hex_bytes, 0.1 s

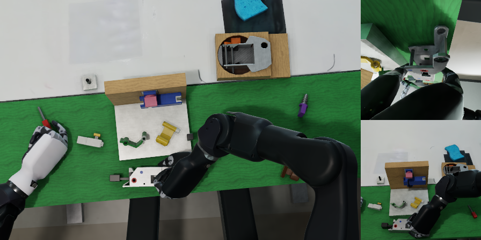R -42 1190 25, -69 70 15, -9 11 -99, 44, tips 6 90 174, 8 152 188, -6 94 121, -25 98 124, -43 98 120. L -314 1202 141, -31 57 76, 91 -3 40, 24, tips 4 117 162, 5 166 168, 14 113 108, 34 116 106, 51 119 104. Camera 1218, 0 99 13, 100 0 0

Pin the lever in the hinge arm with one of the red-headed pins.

800800800800800800FFF8008008008008008008008008008008008008008008007F280280C800800800BE4800800800800800800800800800800800800800800800
